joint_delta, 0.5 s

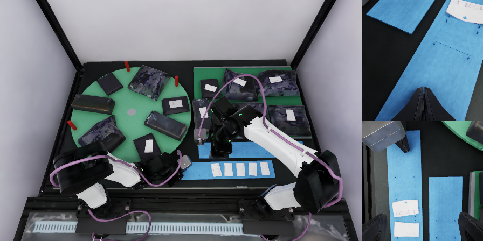R joints 36 81 63 -60 -17 -54, 197 -100 144, -1 36 -93, 100 3 0, 67. L joints -62 93 20 31 -1 0, 157 4 15, 35 -65 -67, -88 -47 0, 0. Camera -166 -7 965, 51 2 -86, 2 -100 -2

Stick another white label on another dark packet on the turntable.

R517454319597544503499 L499503497479498501500
